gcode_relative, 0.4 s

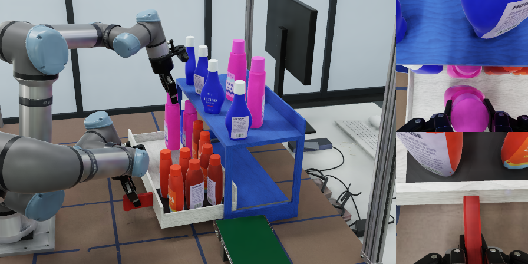R 387 357 66, 31 2 -95, 6 -100 0, 18. L 563 664 281, 26 2 -97, 10 -100 0, 41. Camera 269 -1102 1005, 19 88 -43, 98 -21 0

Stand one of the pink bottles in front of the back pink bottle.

T1 G91 G1 X0.0 Y0.0 Z0.0 A0.0 B0.0 C0.0 S0.1
T2 G91 G1 X10.6 Y0.6 Z-26.8 A0.0 B0.0 C0.0 S0.9
